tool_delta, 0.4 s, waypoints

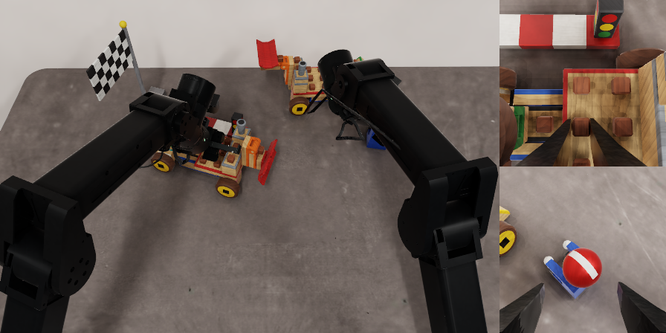R 276 606 552, 58 71 39, 56 0 -83, 58. L -87 644 505, 16 87 46, 95 0 -32, 13. Camera 714, 0 81 58, 100 0 0

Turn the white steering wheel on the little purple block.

R500500500500500500499 L500500500499500500515
